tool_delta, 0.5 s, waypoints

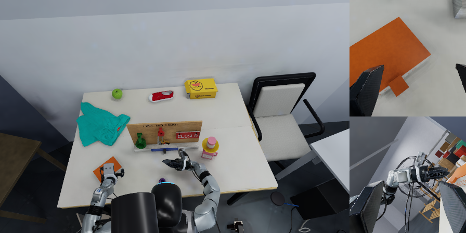R -53 1026 370, -90 -43 -4, -39 77 50, 60. L -339 1080 345, -8 69 72, 99 -2 12, 80. Camera 1177, -1 84 55, 100 1 0

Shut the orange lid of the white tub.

R501500501500500499501 L488503505501502501499
